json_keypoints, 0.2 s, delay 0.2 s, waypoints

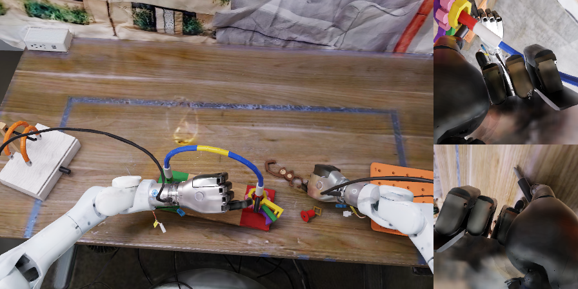R 529 -289 10, 45 -20 -87, -42 -91 -1, 22, tips 0 -145 242, 0 -178 243, 9 -146 145, 33 -145 138, 48 -147 128. L 419 -67 123, 38 -73 -57, -6 -64 77, 26, tips -36 151 231, -35 185 230, -13 155 133, 7 158 128, 24 168 121. Camera -8 -32 1105, 51 4 -86, 8 -100 0
{"right": {"points": [475.0, -265.2, 114.2, 538.1, -269.9, 10.1, 520.2, -308.2, 9.6], "thumb": [0.0, -145.0, 242.4], "index": [-0.3, -177.9, 242.8], "middle": [9.0, -145.7, 144.6], "ring": [32.9, -145.4, 137.7], "little": [48.2, -147.3, 128.2]}, "left": {"points": [373.1, 20.7, 191.7, 417.6, -81.1, 140.9, 420.3, -52.1, 105.6], "thumb": [-36.2, 151.2, 231.0], "index": [-35.5, 185.0, 230.4], "middle": [-13.0, 155.2, 133.2], "ring": [7.2, 158.4, 128.2], "little": [23.7, 168.3, 120.8]}}

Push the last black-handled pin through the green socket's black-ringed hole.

{"right": {"points": [475.3, -269.2, 112.2, 533.7, -284.0, 8.0, 525.2, -302.1, 7.7], "thumb": [2.6, -150.9, 239.7], "index": [1.3, -170.0, 239.6]}, "left": {"points": [372.0, 20.3, 193.1, 417.0, -81.9, 142.8, 419.8, -50.6, 105.4], "thumb": [-36.0, 151.6, 230.9], "index": [-35.4, 184.8, 230.4], "middle": [-12.9, 155.2, 133.3], "little": [23.7, 168.4, 120.8]}}
